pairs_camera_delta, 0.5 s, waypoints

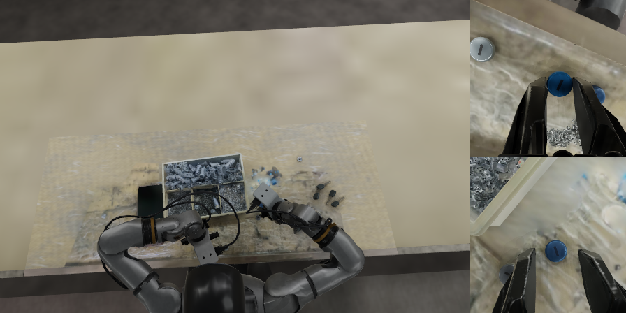R 90 154 930, -36 2 93, 67 -69 27, 30. L -88 278 891, 16 62 77, -90 41 -15, 17. Camera 951, -1 -35 -94

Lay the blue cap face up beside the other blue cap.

R: position x=-1 y=+4 z=+13 rotation rx=+0.3 ry=+0.2 rz=-0.3 grip=+1 | L: position x=+1 y=+2 z=+5 rotation rx=+0.2 ry=+0.1 rz=+0.1 grip=-15
